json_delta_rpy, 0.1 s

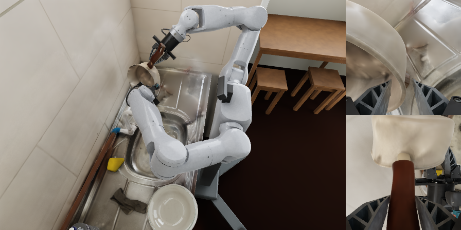R 402 -145 409, 61 46 -64, -79 39 -47, 31. L 417 -102 228, 9 -76 -64, -75 37 -54, 27. Camera 156 585 1024, 12 -57 -81, -98 -19 0

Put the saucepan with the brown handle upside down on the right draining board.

{"right": {"position": {"x": -0.1, "y": -0.6, "z": 0.7}, "grip": 0.00}, "left": {"position": {"x": 0.1, "y": 0.9, "z": 2.2}, "grip": 0.32}}
